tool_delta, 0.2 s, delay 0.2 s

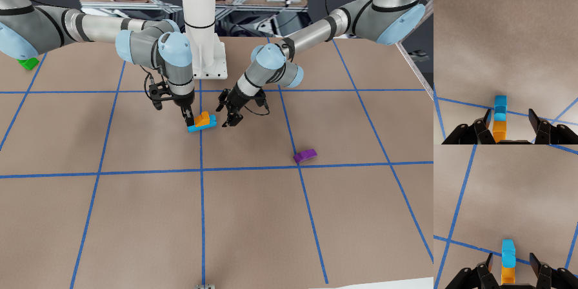R -87 608 391, -1 100 1, -31 -1 95, 76. L 49 640 409, -43 89 -14, 31 0 -95, 76. Camera 703, 4 91 41, 100 -5 0

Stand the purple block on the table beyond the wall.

R567518443500500500501 L528551420499515500499
